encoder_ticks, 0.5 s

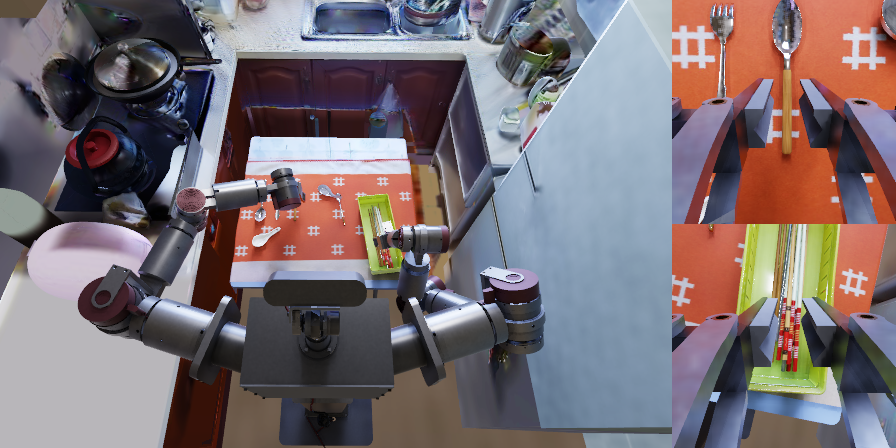R joints 136 -114 -91 -115 -36 131 -15, 355 -199 124, 45 0 -89, 23 -96 12, 18. L joints 0 90 13 -54 -79 70 -76, 547 123 48, 34 1 -94, 2 -100 0, 21. Camera -200 -30 1222, 49 0 -87, 1 -100 1
3597,745,1017,735,1639,3542,1876,18,2046,3068,2191,1435,1146,2843,1186,21

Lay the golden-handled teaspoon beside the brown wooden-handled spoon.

3676,764,1011,1065,1787,3309,2130,18,2001,2764,2098,976,1225,2899,1090,22
